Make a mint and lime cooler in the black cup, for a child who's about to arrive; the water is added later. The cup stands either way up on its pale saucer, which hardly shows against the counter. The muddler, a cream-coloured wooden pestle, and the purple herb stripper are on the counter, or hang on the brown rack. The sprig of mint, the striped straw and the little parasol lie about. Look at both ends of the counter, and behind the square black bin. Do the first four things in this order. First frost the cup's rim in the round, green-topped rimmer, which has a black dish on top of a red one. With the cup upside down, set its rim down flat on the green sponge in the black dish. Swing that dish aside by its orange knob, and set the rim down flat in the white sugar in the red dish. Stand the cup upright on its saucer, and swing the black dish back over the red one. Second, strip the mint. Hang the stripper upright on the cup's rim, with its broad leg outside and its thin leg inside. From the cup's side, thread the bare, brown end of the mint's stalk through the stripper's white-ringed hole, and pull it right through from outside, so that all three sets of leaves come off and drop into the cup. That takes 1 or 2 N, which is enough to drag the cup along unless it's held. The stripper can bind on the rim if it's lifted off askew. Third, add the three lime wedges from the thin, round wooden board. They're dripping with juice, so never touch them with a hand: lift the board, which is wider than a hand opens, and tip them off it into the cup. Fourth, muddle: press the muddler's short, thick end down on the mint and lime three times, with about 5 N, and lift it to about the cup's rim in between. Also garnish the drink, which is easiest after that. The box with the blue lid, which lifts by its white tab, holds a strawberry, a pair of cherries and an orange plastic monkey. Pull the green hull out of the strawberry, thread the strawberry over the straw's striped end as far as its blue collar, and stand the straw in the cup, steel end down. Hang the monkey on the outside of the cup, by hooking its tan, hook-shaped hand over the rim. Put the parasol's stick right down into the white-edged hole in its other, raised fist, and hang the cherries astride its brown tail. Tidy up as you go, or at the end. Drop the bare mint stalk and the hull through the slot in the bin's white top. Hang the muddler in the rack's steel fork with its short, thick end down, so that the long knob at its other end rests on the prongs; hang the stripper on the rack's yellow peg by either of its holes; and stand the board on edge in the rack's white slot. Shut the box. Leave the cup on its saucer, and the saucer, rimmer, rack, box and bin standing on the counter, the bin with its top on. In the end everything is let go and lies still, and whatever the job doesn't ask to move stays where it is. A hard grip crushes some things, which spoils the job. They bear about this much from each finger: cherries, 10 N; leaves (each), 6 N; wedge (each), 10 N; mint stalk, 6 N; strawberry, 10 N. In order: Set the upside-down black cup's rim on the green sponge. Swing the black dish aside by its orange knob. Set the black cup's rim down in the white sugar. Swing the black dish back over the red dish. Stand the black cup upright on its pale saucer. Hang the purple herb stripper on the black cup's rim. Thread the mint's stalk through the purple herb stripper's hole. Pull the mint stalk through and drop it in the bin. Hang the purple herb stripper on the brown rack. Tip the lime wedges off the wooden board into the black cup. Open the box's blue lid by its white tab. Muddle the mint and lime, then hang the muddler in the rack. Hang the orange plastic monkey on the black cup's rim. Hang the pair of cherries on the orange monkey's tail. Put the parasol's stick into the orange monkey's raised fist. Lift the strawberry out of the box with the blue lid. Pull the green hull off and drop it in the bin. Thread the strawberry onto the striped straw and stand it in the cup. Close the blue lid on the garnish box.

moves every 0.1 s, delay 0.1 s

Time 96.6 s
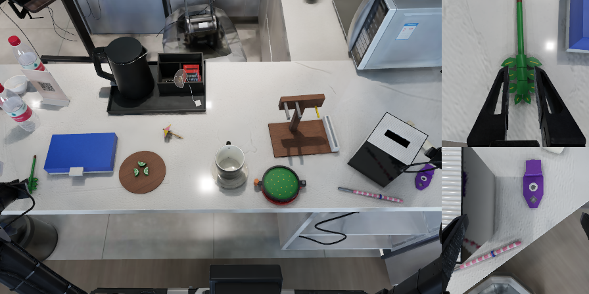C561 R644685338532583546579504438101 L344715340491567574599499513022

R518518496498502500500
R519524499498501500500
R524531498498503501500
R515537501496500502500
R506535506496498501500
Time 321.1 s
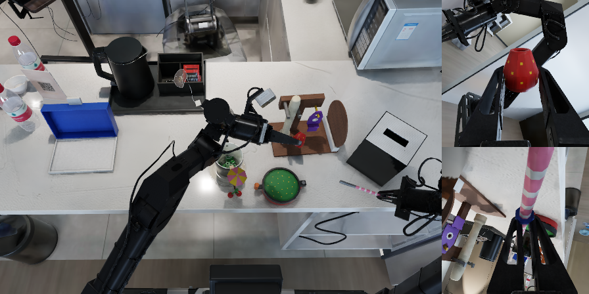C561 R604704325454578542471532410008 L539649335594491467475416452029

R474482502515487497494
R474483503515487497494
R474484503514486496494
R473484503514486497494
R473483503514486497494
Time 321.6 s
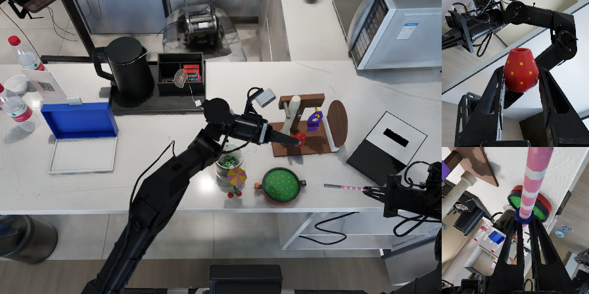C561 R591697326447569549495554416008 L539649335594491467475416452029

R473484502514486497494
R473484503514486497494
R473484502514486497494
R472484502514486498494
R472484501514486498494
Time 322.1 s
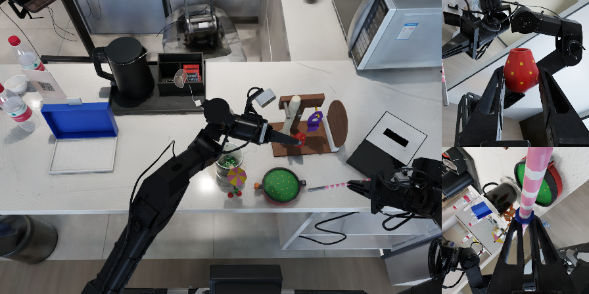C561 R577690328437560550516572433008 L539649335594491467475416452029

R472484500514486498494
R471484499514486498494
R471484499514486498494
R471484498514486499494
R471484497514485499494
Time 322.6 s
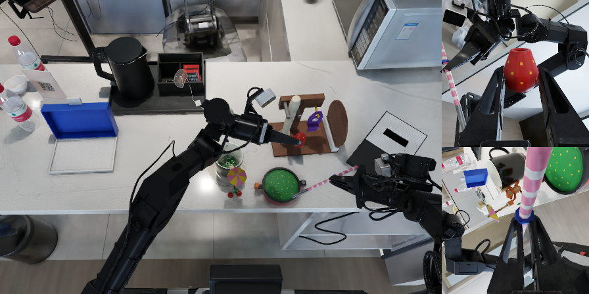C561 R563683328427551546532585457008 L539649335594491467475416452029

R471485496515485499494
R471484496515486500494
R471484494514486500494
R471484494514486500494
R471483494515486500494
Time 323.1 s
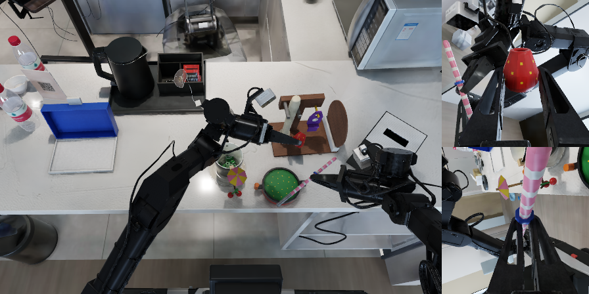C561 R549676326417541537540591488007 L539649335594491467475416452029

R471482493516486500494
R470483493515487501494
R470484493515487502494
R482490495509492501494
R485492495507493501494
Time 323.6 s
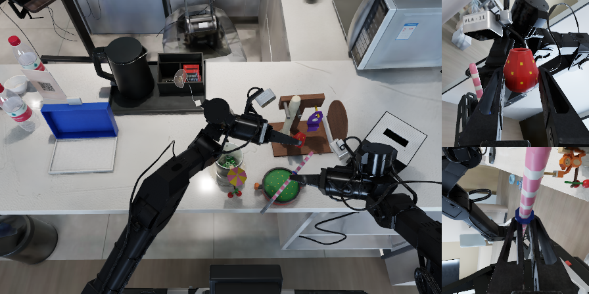C561 R535670323409533527538591519007 L539649335594491467475416452029

R484490494509492501494
R483490494509492501494
R488492497507495501494
R491493498506496501494
R491494497505496501494
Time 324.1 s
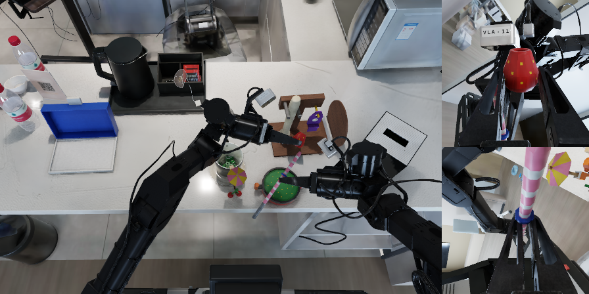C561 R528667320406529520534588533007 L539649335594491467475416452029

R492494497504496501494
R493494498504497501494
R493494499505497501494
R493495498505497501494
R493495498504497501494
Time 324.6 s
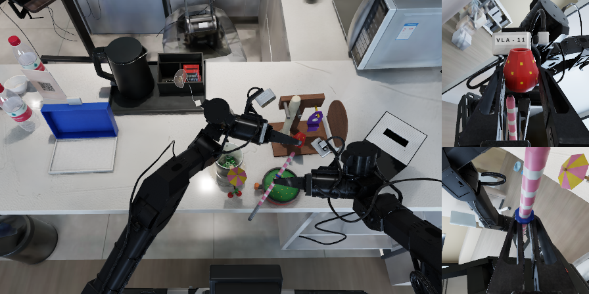C561 R525665319405526517531586540007 L539649335594491467475416452029

R496496499503498500494
R499497500
R500498501
hold
hold
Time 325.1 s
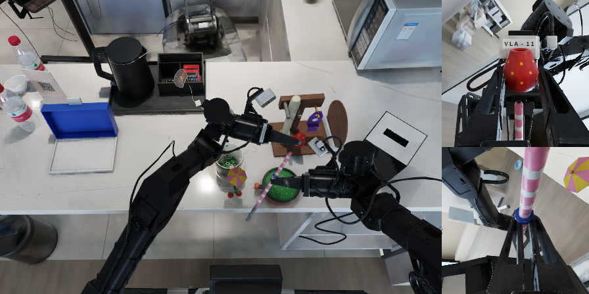C561 R523664318405526515530585544007 L539649335594491467475416452029

R500498501
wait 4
R502499503500502500494
R503498506500503501494
R503497507500503501494
R503496507501503501494
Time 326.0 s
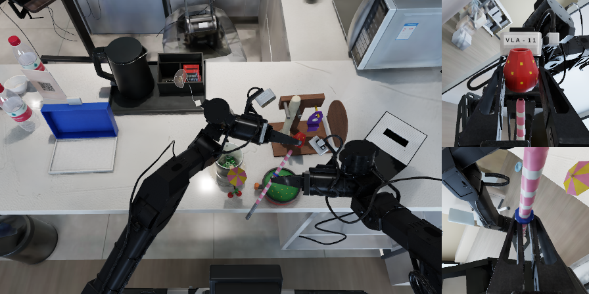C561 R523663319405525517530585544007 L539649335594491467475416452029

R503497505
R503497504
R503497503
R503497504
R503498504
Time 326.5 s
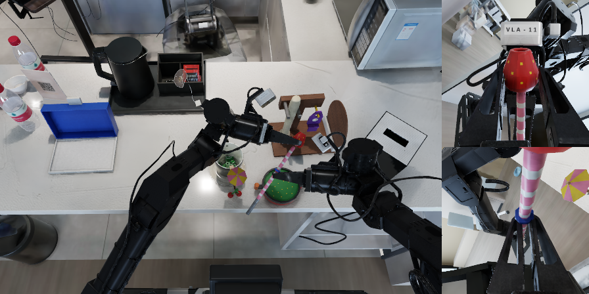C561 R524662321405524519530585544007 L539649335594491467475416452029

R503498504
R503498503
R503498503
R506496507
R509493510
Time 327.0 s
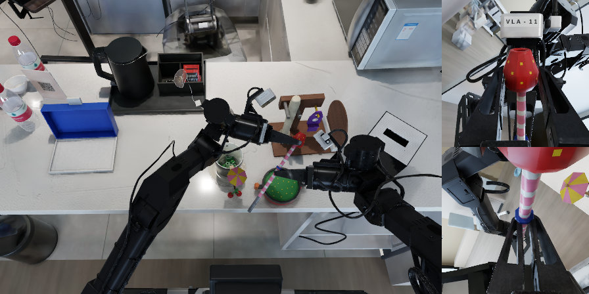C561 R525661322405524519530585543007 L539649335594491467475416452029

R510491512
R510490513
R510491513
R510491513
R510491512
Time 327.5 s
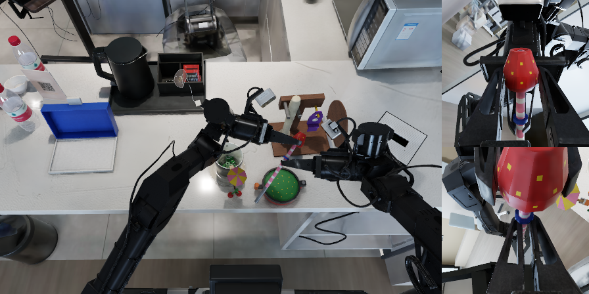C561 R529657327405524519530585543007 L539648335594491467475416452029

R510491512
R510491512
R510491512
R507494508
R504497505
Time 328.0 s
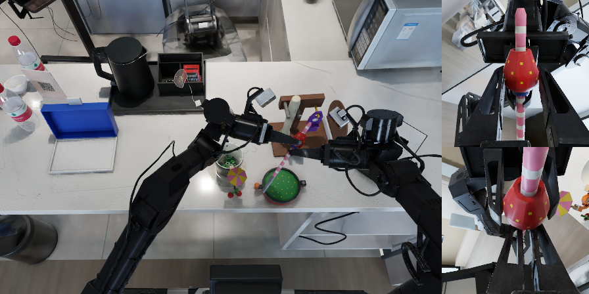C561 R533653332405524519530585543008 L539648335594491467475416452029

R502499502
R502499502
R502499502
R502499502
R502499502
R502499502
R502499501
R502499501
R502500502
R502500502
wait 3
L500500500500501500513
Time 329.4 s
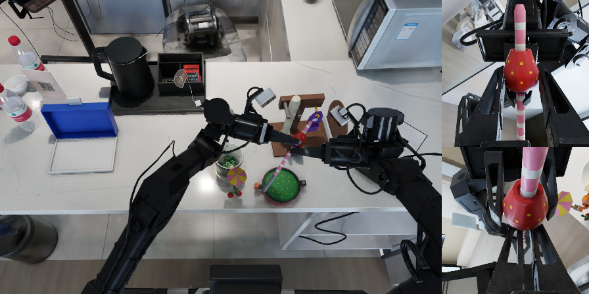C561 R533653332405524518530585543008 L539648336594491467475416452029

L500500499500501500513
R497501497 L500500502500499499507
R494501495498497500494
R494501495499497500494
R496501497
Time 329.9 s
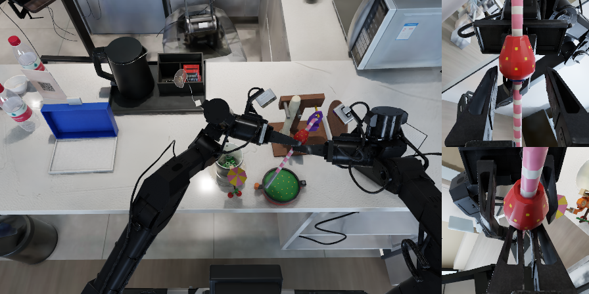C561 R535652333405525520531585543008 L539649335593491465474416452041

R498501498
hold
L494499502
L488499503
R500506511505501496494 L476501509
